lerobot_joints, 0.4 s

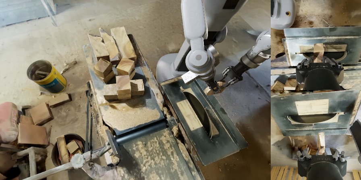R joints -122 -68 50 64 -93 -24 71, 564 -152 259, -11 56 -82, -96 -28 -6, 77. L joints -53 -81 102 -82 73 -45 -18, 532 -81 206, 13 -25 -96, 94 34 4, 30. Camera 923 -545 918, -45 0 -89, 0 100 0
{"right_j1.pos": -122.1, "right_j2.pos": -68.4, "right_j3.pos": 49.9, "right_j4.pos": 64.4, "right_j5.pos": -92.5, "right_j6.pos": -23.5, "right_j7.pos": 71.3, "right_grip.pos": 76, "left_j1.pos": -53.3, "left_j2.pos": -81.0, "left_j3.pos": 101.9, "left_j4.pos": -82.0, "left_j5.pos": 72.9, "left_j6.pos": -45.1, "left_j7.pos": -18.5, "left_grip.pos": 30}

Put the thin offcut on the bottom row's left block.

{"right_j1.pos": -122.1, "right_j2.pos": -68.4, "right_j3.pos": 49.9, "right_j4.pos": 64.4, "right_j5.pos": -92.5, "right_j6.pos": -23.5, "right_j7.pos": 71.3, "right_grip.pos": 75, "left_j1.pos": -55.8, "left_j2.pos": -83.5, "left_j3.pos": 105.4, "left_j4.pos": -79.0, "left_j5.pos": 77.4, "left_j6.pos": -43.2, "left_j7.pos": -26.5, "left_grip.pos": 14}
